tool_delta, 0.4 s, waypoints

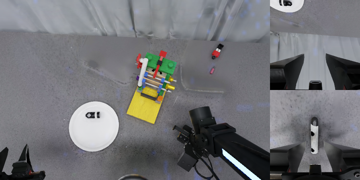R 205 744 40, 0 100 0, 84 0 -54, 40. L -282 486 4, -12 58 80, -99 -1 -15, 46. Camera 768, 0 95 31, 100 0 0

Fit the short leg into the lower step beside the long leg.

R501498511501501500501 L500500500500500500501
